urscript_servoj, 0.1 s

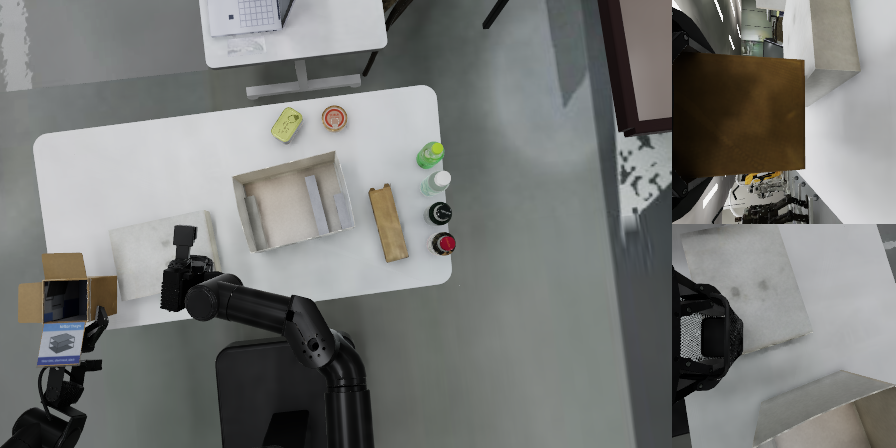R joints -77 -2 100 -72 -157 2 -68, 478 116 165, 23 6 -97, -20 -98 -10, 52. L joints 1 87 -61 -106 -113 43 -23, 413 413 180, 96 -8 -27, 8 100 0, 104. Camera 470 -233 1366, 6 -2 -100, -11 -99 1
servoj([-1.3362, -0.0396, 1.7451, -1.2515, -2.7381, 0.0410, -1.1890]) # right
rq_move(130) # right
servoj([0.0155, 1.5131, -1.0669, -1.8571, -1.9720, 0.7572, -0.4027]) # left
rq_move(7) # left

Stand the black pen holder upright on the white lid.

servoj([-1.2824, -0.0107, 1.7363, -1.1920, -2.6912, 0.0572, -1.1705]) # right
rq_move(108) # right
servoj([-0.0399, 1.4579, -1.0235, -1.8041, -1.9199, 0.6776, -0.4010]) # left
rq_move(104) # left
